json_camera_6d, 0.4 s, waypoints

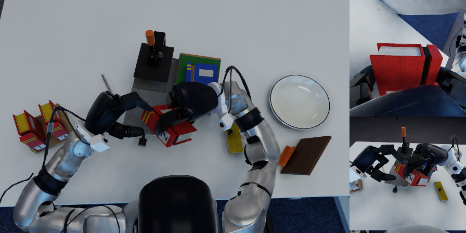R -6 28 679, -53 62 58, -65 15 -74, 83, tips -18 33 130, -21 130 128, -49 43 59. L -69 7 662, 89 15 43, 37 -78 -50, 54, tips 11 50 128, 12 114 136, 46 40 57. Camera 849, 0 -36 -93
{"right": {"position": [-0.006, 0.028, 0.679], "rotation": [0.547, 0.772, -0.325, -0.652, 0.149, -0.744], "gripper": 0.083, "thumb": [-0.018, 0.033, 0.130], "index": [-0.021, 0.130, 0.128], "middle": [-0.049, 0.043, 0.059]}, "left": {"position": [-0.069, 0.007, 0.662], "rotation": [-0.258, -0.600, 0.757, 0.371, -0.785, -0.496], "gripper": 0.054, "thumb": [0.011, 0.050, 0.128], "index": [0.012, 0.114, 0.136], "middle": [0.046, 0.040, 0.057]}}

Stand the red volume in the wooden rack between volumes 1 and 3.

{"right": {"position": [-0.006, 0.028, 0.679], "rotation": [0.547, 0.772, -0.324, -0.651, 0.148, -0.744], "gripper": 0.040, "thumb": [-0.018, 0.033, 0.130], "index": [-0.021, 0.130, 0.128], "middle": [-0.049, 0.043, 0.059]}, "left": {"position": [-0.054, 0.010, 0.674], "rotation": [-0.261, -0.594, 0.761, 0.370, -0.790, -0.490], "gripper": 0.060, "thumb": [0.011, 0.051, 0.128], "index": [0.012, 0.113, 0.136], "middle": [0.046, 0.040, 0.057]}}
